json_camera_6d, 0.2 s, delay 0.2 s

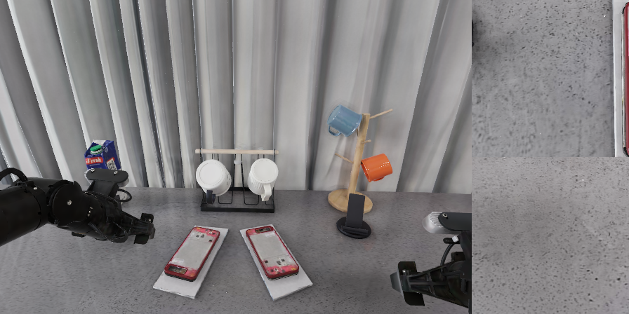R 307 193 428, 0 38 92, 100 0 0, 99. L -222 146 551, 11 42 90, 99 7 -15, 99. Camera 476, 0 -92 -39
{"right": {"position": [0.307, 0.193, 0.428], "rotation": [-0.004, -0.924, 0.382, 1.000, -0.004, 0.002], "gripper": 0.099}, "left": {"position": [-0.222, 0.146, 0.551], "rotation": [0.124, -0.905, 0.408, 0.986, 0.066, -0.153], "gripper": 0.099}}

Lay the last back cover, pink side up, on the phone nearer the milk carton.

{"right": {"position": [0.307, 0.193, 0.428], "rotation": [-0.004, -0.924, 0.382, 1.000, -0.004, 0.002], "gripper": 0.100}, "left": {"position": [-0.263, 0.157, 0.513], "rotation": [0.085, -0.907, 0.413, 0.993, 0.042, -0.112], "gripper": 0.100}}
